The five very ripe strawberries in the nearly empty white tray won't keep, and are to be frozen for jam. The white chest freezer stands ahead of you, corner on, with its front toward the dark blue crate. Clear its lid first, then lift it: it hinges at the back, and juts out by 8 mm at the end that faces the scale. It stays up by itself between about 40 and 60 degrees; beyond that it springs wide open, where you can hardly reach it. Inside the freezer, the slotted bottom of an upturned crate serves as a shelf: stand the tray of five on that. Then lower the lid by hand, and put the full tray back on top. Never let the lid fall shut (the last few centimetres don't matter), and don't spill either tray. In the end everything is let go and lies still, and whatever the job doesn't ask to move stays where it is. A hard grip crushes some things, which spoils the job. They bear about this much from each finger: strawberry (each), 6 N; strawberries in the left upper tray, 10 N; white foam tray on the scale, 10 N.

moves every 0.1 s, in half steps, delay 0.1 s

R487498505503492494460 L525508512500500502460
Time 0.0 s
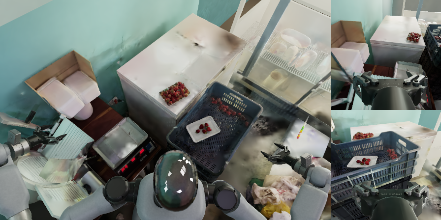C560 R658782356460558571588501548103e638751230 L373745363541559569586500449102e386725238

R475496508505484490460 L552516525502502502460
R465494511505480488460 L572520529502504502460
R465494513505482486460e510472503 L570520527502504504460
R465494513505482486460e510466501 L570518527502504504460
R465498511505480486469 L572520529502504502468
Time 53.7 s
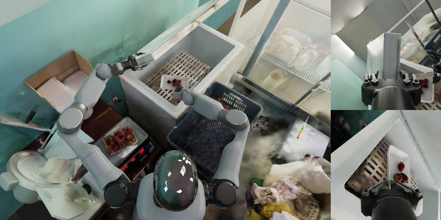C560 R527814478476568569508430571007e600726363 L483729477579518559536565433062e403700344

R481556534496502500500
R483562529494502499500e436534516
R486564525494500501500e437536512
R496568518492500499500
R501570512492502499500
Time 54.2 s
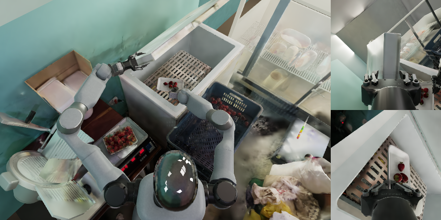C560 R522829485475571565508434575007e586736367 L483729477579518559536565433062e403700344

R499570508492502499500
R500572504490502499500
R504554504494502499500
R506536505
R506524503
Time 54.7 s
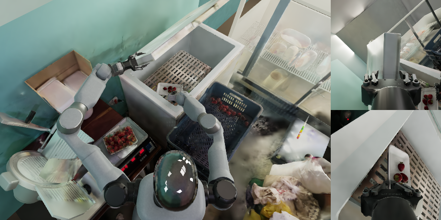C560 R521844486475575561508439579007e574747367 L483729477579518559535565433062e403700344

R502522500
R500512500498500500540
R502504500498500500540
R500500502500500502535
R502502500500500500515
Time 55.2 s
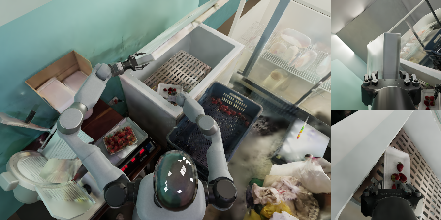C560 R521847486476576561509439579040e572751366 L483729477579518559535565433062e403700344

R502502498500500500505
hold
hold
hold
R502486496
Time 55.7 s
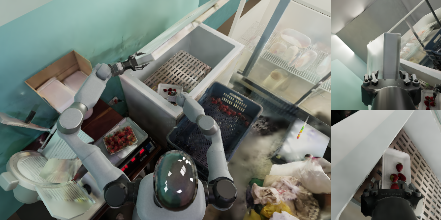C560 R521848486475576561508439579050e573750366 L483729477579518559535565433062e403700344

R505470492
R503458492
R501458490
R505448484502498500500
R514434481504498500500e556432501
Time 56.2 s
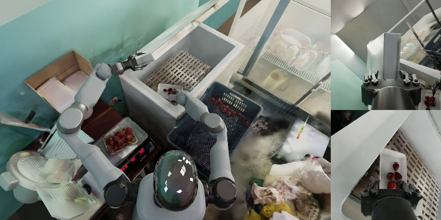C560 R523840484476576561508439579050e580743367 L483729477579518559535565433062e403700344

R513438485506500501500e550436499
R516440481506498499500
R514444475504498500500
R518440482506500501500
R507460489
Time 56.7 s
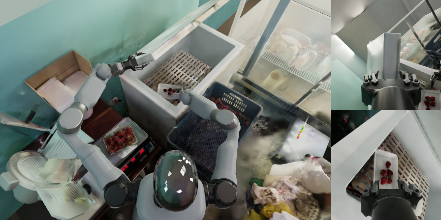C560 R528825480476573565509435576050e593731366 L483729477579518559535565433062e403700344

R501470488
R505470490502498500500
R509466493
R509474493
R505478494502500498500
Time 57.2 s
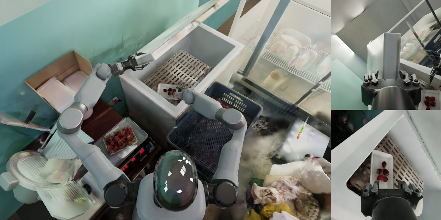C560 R530817478476571566508434575050e599725364 L483729477579518559535565433062e403700344

R505482494
R500486496
R504488496
R504488496502500500500e502480496
R504486496e502478496
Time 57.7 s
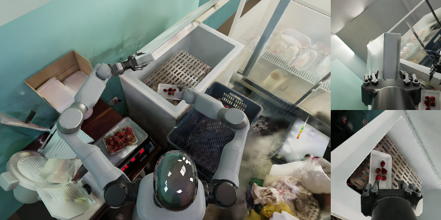C560 R531814477476571567508433574050e601722363 L483729477579518559535565433062e403700344

R502488496
R500494498
hold
hold
hold
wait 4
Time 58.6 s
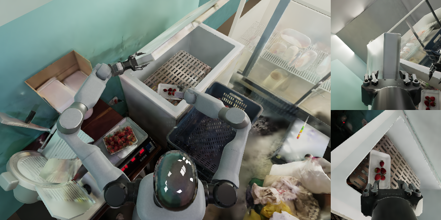C560 R531812477476570567508433573050e602719362 L483729477579518559535565433062e403700344

R518482484504500500500 L507508495502500502500
R537464467 L513516489504500504500
R537468471504500500500 L513516487
R531468471506498499500 L522526478503502506500
R536468461 L531540469505502509500
R533470471504500500500 L533540469501504506500
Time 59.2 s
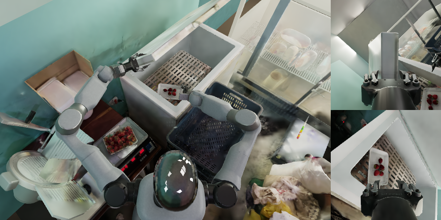C560 R539805470476568569508430571050e611714357 L485731476577518562535569437063e402699343

R535466473506500501500 L537548465501504508500
R538466461e542464464 L535550467507502511500
R535470471504500498500e531466469 L529542471505502509500
R533470471 L533548467503504508500
R542472462504498498500 L533552467507502511500
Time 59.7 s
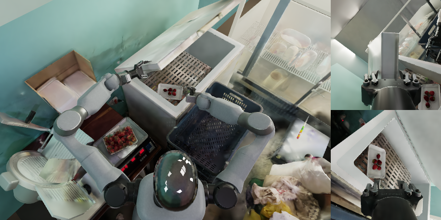C560 R548797463476565572508427568050e622707348 L492740470576520562529575440063e401699341

R536474475 L524540474503500508500
R535480473 L527546470503502508500e492512497
R542476464 L529550471509500511500e492516499
R536482475 L522540478504500504500
R535484473 L524542474503502506500
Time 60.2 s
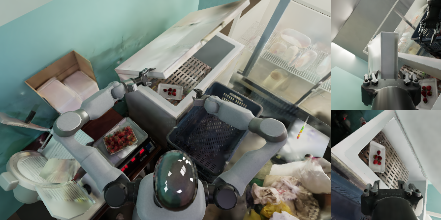C560 R558792456476564573507426567050e630704340 L497749465574522563523580445063e400700341

R544482464 L524552474509500511500
R562478462e540482441 L531566469509500511500
R556480461e538484441 L533570467507502511500
R558478459 L529570471509502513500
R558476459 L527568472509500513500
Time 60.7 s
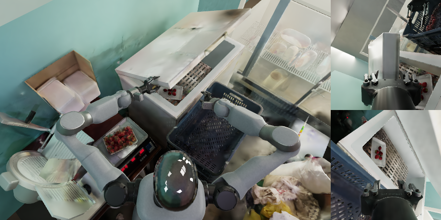C560 R571787447476564573507426567050e639701327 L504764459572523565515586452063e401702343

R534484477 L516542483503500506500
R532478479 L513536485505500507500e499520508
R539468469 L513536489511498507500e501524510
R538468477 L511530489508498505500
R530464481 L511532489506500505500
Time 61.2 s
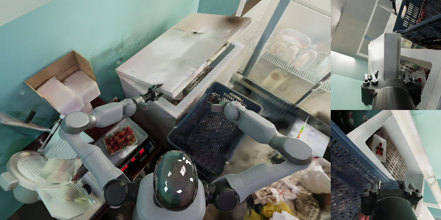C560 R581781440476564573507426567050e647701313 L508777454570525566508590457063e403706346

R534452477 L511530493507500507500
R540440478 L513536491507500507500
R523462488 L513546489509498509500
R506488497 L513556487511498509500
L513564485511500511500
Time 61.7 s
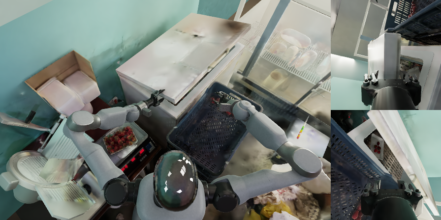C560 R588771435476564573507426567050e650702304 L511788451568526568502593463063e407710351

L513564487511500511500
L511562491511500511500e516544520
L509562493513500511500e516546518
L506554497511498509500
L504548498511498509500
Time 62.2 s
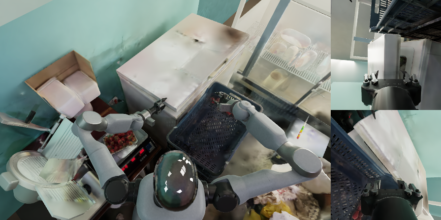C560 R588771435476564573507426567050e650702304 L514806447566527570492595471063e412719356

L502538500509500507500
L502532500509500507500
L500522502508498505500
L500516502508498503500
L494508499e513496507
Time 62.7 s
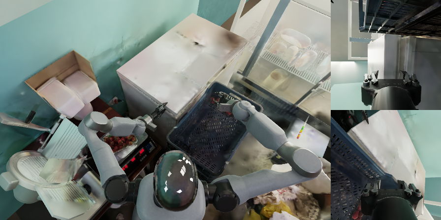C560 R588771435476564573507426567050e650702304 L515817446563527572486596477063e417725360

L490502495e510488505
L489496493
L489492491
L487494489
L485502485
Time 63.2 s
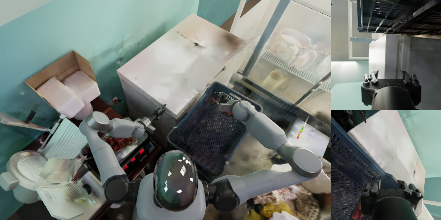C560 R588771435476564573507426567050e650702304 L512819444563526573486597479063e418726360

L476502474e492482495
L471498465e487478491
L480498474
L488488481
L489476487
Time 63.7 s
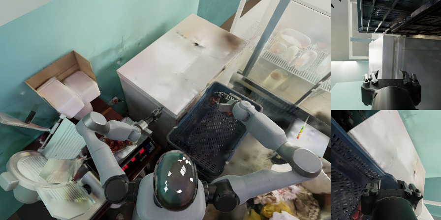C560 R588771435476564573507426567050e650702304 L507819438563526573486597478063e415723358

L487476487
L491482487
L493486489
L495488491
L495490491
